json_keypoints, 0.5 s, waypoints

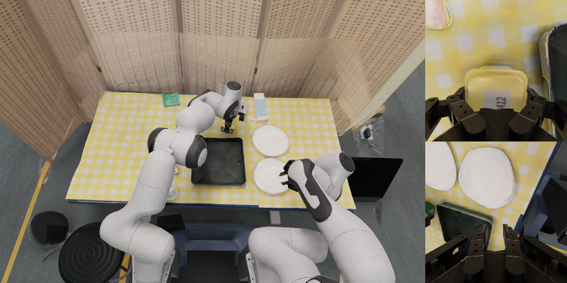R 294 -300 214, 19 36 -91, -94 -22 -28, 26. L 679 -69 32, 0 0 -100, -98 18 0, 82. Camera -158 17 1255, 51 0 -86, 4 -100 3
{"right": {"points": [271.5, -343.6, 323.5, 315.1, -295.4, 220.1, 272.3, -305.4, 207.5]}, "left": {"points": [679.5, -69.0, 151.7, 629.4, -59.8, 31.7, 729.4, -78.6, 31.7]}}

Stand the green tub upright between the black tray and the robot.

{"right": {"points": [237.5, -429.3, 206.2, 288.4, -340.5, 139.5, 253.6, -353.2, 112.0]}, "left": {"points": [679.8, -69.6, 156.3, 659.3, -65.7, 36.2, 700.8, -73.4, 36.3]}}
